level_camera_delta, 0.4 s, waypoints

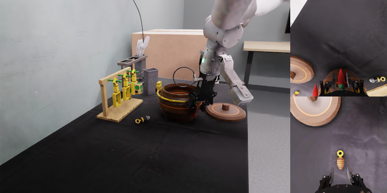R 302 307 938, -8 96 -27, -96 0 29, 33. L 170 284 614, -9 97 24, -93 1 -38, 27. Camera 364, -1 37 93, 100 2 0

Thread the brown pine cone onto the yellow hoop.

R496500494512499496501 L503477494500500500503
